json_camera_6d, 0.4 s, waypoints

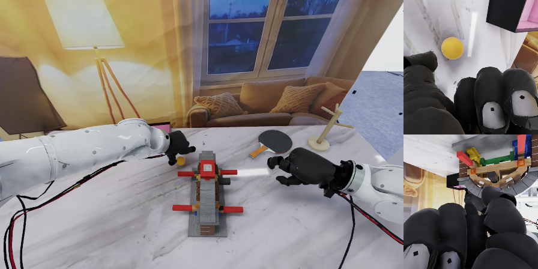R 209 108 495, -61 51 61, 39 86 -33, 20, tips -53 -115 189, -42 -143 198, -50 -116 104, -25 -109 113, -14 -106 107. L -91 76 689, -5 63 78, 65 -57 50, 51, tips -32 108 212, -17 162 216, -23 116 122, -2 109 119, 11 106 112. Camera 619, -2 -72 -69
{"right": {"position": [0.209, 0.108, 0.495], "rotation": [0.695, -0.034, 0.718, 0.387, 0.859, -0.334], "gripper": 0.020, "thumb": [-0.053, -0.115, 0.189], "index": [-0.042, -0.143, 0.198], "middle": [-0.050, -0.116, 0.104], "ring": [-0.025, -0.109, 0.113], "little": [-0.014, -0.106, 0.107]}, "left": {"position": [-0.091, 0.076, 0.689], "rotation": [-0.759, -0.528, 0.381, 0.649, -0.571, 0.502], "gripper": 0.051, "thumb": [-0.032, 0.108, 0.212], "index": [-0.017, 0.162, 0.216], "middle": [-0.023, 0.116, 0.122], "ring": [-0.002, 0.109, 0.119], "little": [0.011, 0.106, 0.112]}}

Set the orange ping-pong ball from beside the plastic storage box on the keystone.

{"right": {"position": [0.209, 0.108, 0.495], "rotation": [0.694, -0.034, 0.719, 0.388, 0.859, -0.334], "gripper": 0.022, "thumb": [-0.053, -0.116, 0.189], "index": [-0.042, -0.142, 0.197], "middle": [-0.050, -0.116, 0.104], "ring": [-0.025, -0.109, 0.113], "little": [-0.014, -0.106, 0.107]}, "left": {"position": [-0.090, 0.080, 0.710], "rotation": [-0.693, -0.650, 0.311, 0.700, -0.504, 0.506], "gripper": 0.055, "thumb": [-0.031, 0.108, 0.212], "index": [-0.017, 0.162, 0.216], "middle": [-0.023, 0.116, 0.122], "ring": [-0.002, 0.109, 0.119], "little": [0.011, 0.106, 0.111]}}
